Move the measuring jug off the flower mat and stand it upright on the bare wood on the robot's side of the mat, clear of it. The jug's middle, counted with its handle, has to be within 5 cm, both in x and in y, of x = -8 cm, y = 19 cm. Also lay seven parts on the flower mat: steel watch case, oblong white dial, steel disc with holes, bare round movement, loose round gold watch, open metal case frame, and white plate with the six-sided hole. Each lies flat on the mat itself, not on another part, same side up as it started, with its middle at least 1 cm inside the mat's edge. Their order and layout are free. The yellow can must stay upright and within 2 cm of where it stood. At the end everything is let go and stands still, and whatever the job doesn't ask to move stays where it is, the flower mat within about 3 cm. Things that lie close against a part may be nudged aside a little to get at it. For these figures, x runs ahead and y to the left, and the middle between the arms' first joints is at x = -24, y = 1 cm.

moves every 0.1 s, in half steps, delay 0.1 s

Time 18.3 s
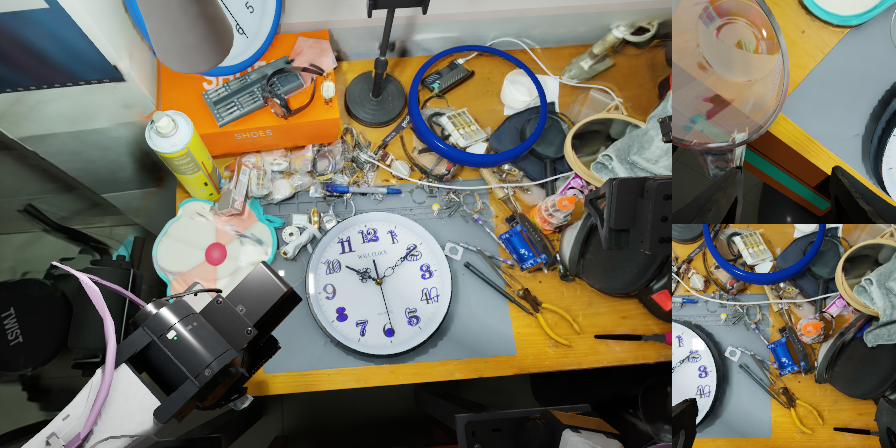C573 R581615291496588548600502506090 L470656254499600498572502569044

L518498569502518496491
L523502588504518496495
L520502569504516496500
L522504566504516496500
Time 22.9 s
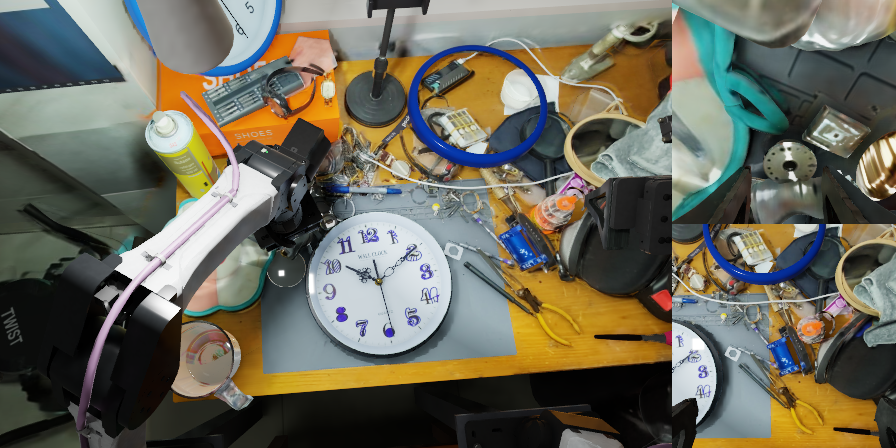C573 R581615291496588548600502506090 L482685302500600499590501543036

L504518496
L504516496
L504512496
L503510494
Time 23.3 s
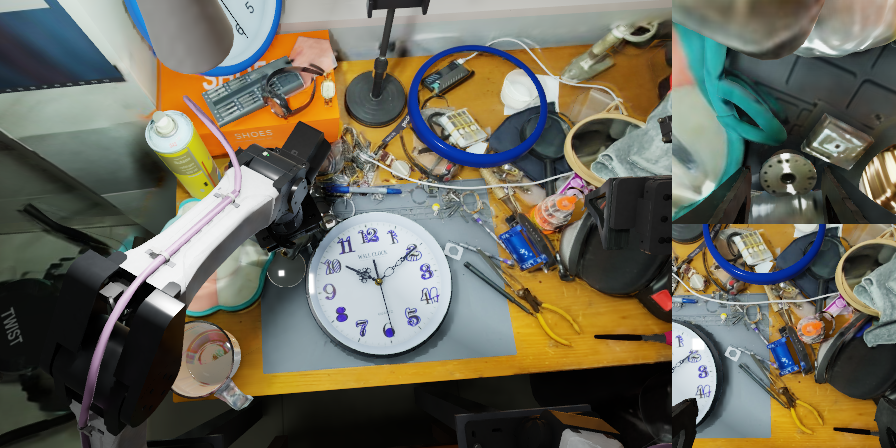C573 R581615291496588548600502506090 L482687303500600500590500543036

L501508492
L501506492
L501506490496502500495
L501506490496502500495
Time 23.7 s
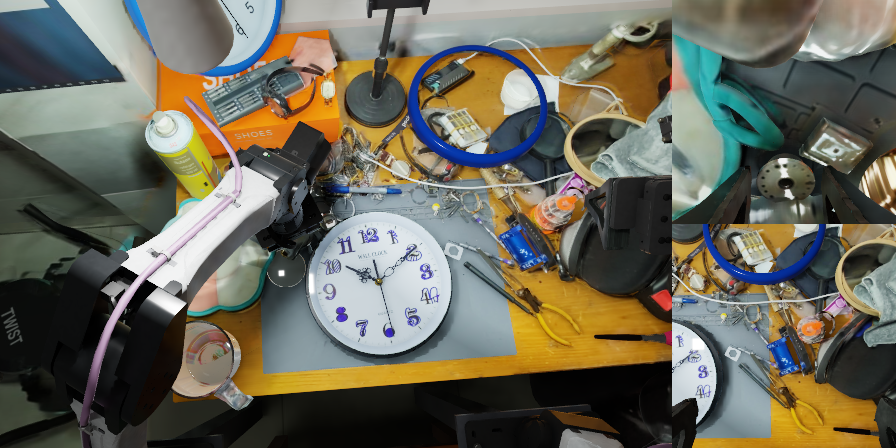C573 R581615291496588548600502506090 L482687303500600500590500543035

L501504490498502500491
L501502492498502500491
L501500494498502500491
L502498500500500500491
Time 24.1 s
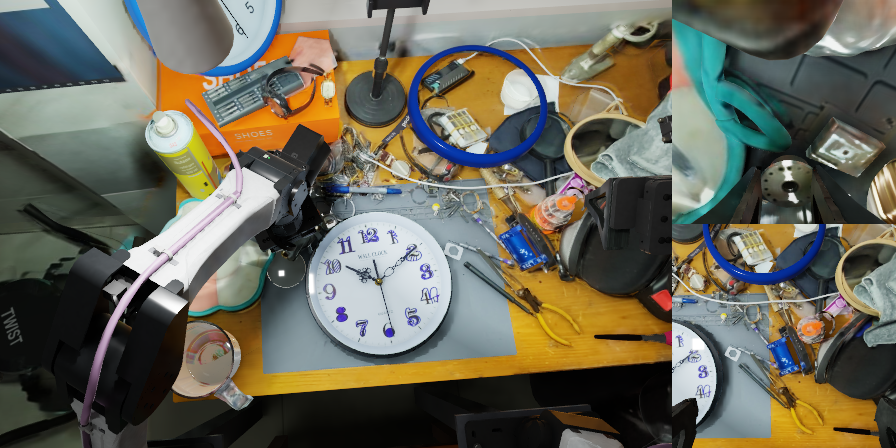C573 R581615291496588548600502506090 L482688302499600499590501543023

L502498500500500500491
L500496500500500500495
L500496500500500500495
L500498500500500500495
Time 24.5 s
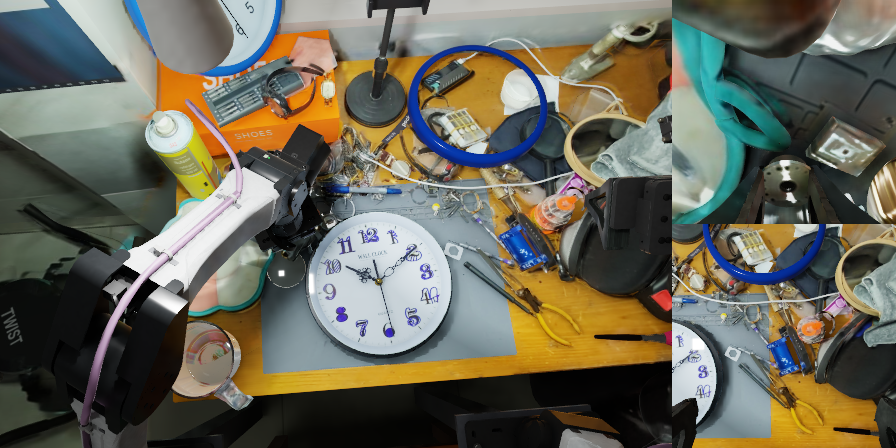C573 R581615291496588548600502506090 L482688302500600499590501543021

L500498500500500500506
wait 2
L500484500
L500470500
L500456500
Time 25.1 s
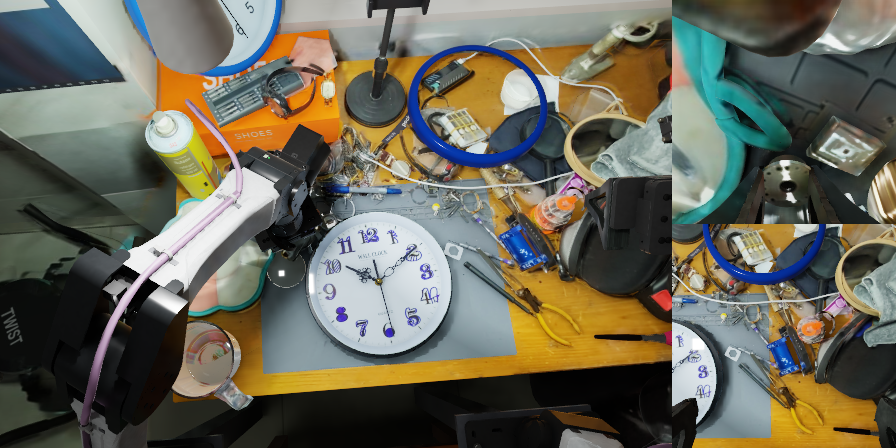C573 R581615291496588548600502506090 L482688302499600498590501543021

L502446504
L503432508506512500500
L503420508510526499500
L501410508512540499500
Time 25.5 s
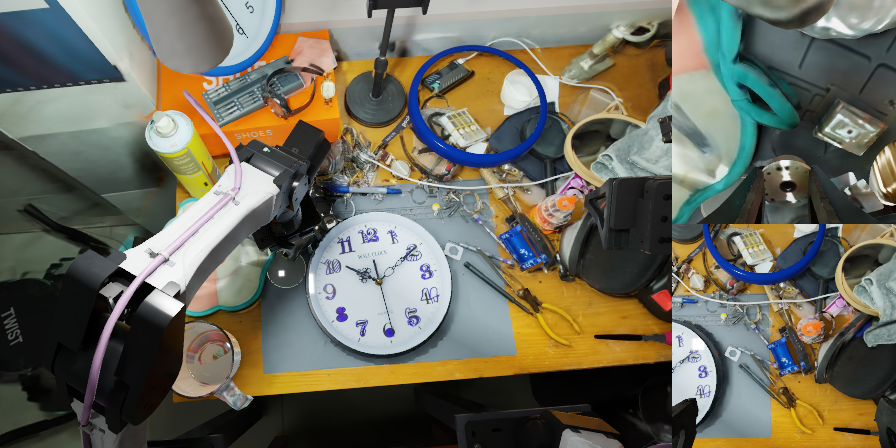C573 R581615291496588548600502506090 L481685301498600495591504541021

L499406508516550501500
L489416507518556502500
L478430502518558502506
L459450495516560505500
